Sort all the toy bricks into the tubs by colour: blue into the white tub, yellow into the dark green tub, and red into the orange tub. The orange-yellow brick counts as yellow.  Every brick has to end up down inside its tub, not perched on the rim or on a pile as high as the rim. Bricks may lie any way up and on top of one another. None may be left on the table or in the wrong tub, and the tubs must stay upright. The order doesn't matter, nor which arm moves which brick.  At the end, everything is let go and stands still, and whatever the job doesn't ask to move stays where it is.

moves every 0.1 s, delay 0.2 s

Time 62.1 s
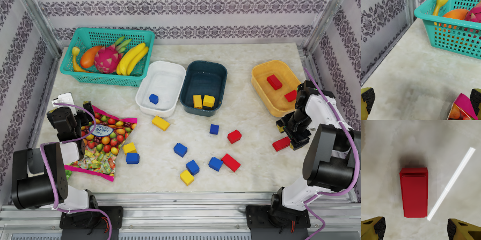C560 R591724357498600498540499408057 L396712389469535589595504532093

R501498502
R501498502
R501498502
R501504507503499499500
R501510511504498499500
R501519511504498499500
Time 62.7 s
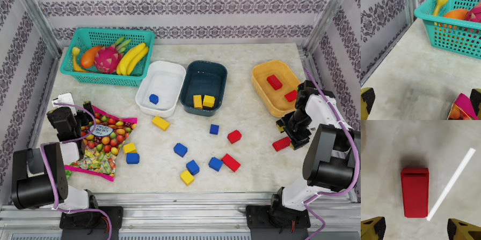C560 R591724357499600499541499409057 L396712389469535589595504532093

R500528507503498499500
R498533500500499500500
R497534495
R498528493498500500500
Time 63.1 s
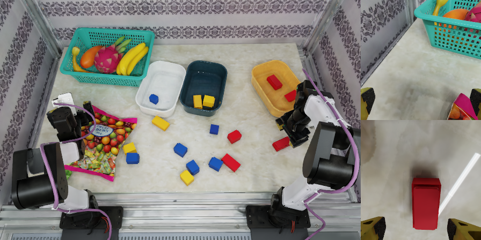C560 R592727361500600503542503409057 L396712389469535589595504532093

R498523491497500501500
R498516493
R498513493
R498511493
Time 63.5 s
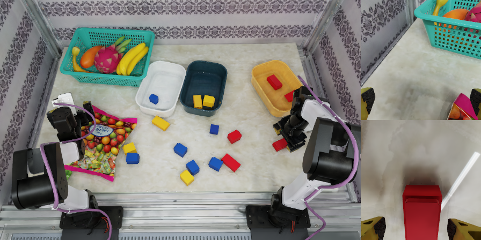C560 R592733360499600501542502409057 L396712389469535589595504532093

R498510492
R498510492
R498510492
R498508493
